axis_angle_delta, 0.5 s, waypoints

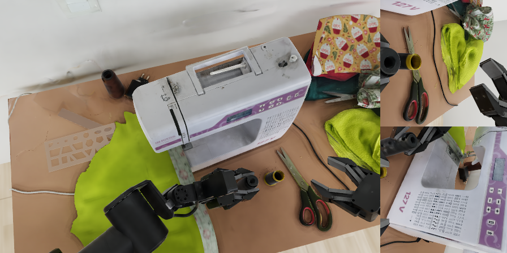R 277 -266 176, 54 68 -50, 79 -62 0, 60. L 258 -119 91, 25 -86 -44, -96 -28 0, 34. Camera 164 25 808, 31 2 -95, 5 -100 0

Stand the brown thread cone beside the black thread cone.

right position: 0.0 0.0 0.0; gripper: 6.0
left position: -0.1 0.1 -0.2; rotation: 0.94 0.35 -0.02 0.6; gripper: 6.8
